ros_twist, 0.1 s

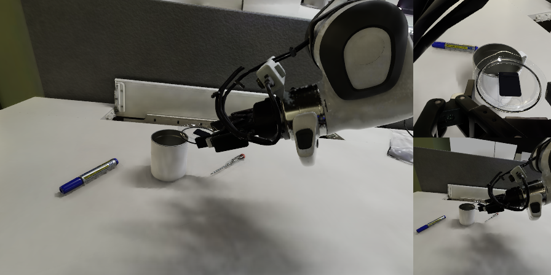R 487 191 122, 35 82 -46, 92 -39 1, 84. Camera 100 223 311, 89 -8 -45, -4 -99 11

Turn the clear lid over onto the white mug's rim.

twist: {linear: {x: 0.000, y: 0.000, z: 0.000}, angular: {x: 0.00, y: 0.00, z: 0.00}}
gripper: {position: 0.068}
